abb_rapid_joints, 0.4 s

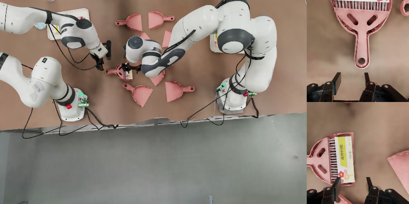R joints 65 31 12 -111 -10 150 84, 138 119 72, 0 15 -99, -1 -99 -15, 51. L joints 68 48 -93 -164 60 127 7, 196 322 64, -19 3 -98, -98 -1 19, 48. Camera -315 8 1161, 22 -1 -98, -7 -100 -1
T_ROB_R: MoveAbsJ [65.1,31.0,12.4,-111.2,-9.5,149.8,84.4], vmax, fine, tool0;
T_ROB_R: g_MoveTo 51.1;
T_ROB_L: MoveAbsJ [68.1,48.0,-93.0,-164.0,59.8,126.9,7.1], vmax, fine, tool0;
T_ROB_L: g_MoveTo 48.2;

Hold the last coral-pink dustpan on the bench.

T_ROB_R: g_MoveTo 50.9;
T_ROB_L: MoveAbsJ [70.0,49.8,-99.8,-170.5,71.3,128.3,-6.6], vmax, fine, tool0;
